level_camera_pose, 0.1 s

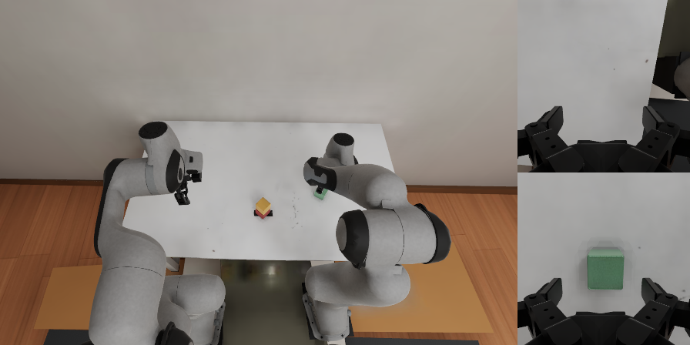R 290 1047 575, 0 100 1, -54 1 -84, 85. L -247 832 432, 3 100 1, 8 0 -100, 85. Camera 1133, 0 85 52, 100 0 0
R573762394500600501446501416085 L438708358503600501508500400085

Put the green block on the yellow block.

R573772392500600500446500416085
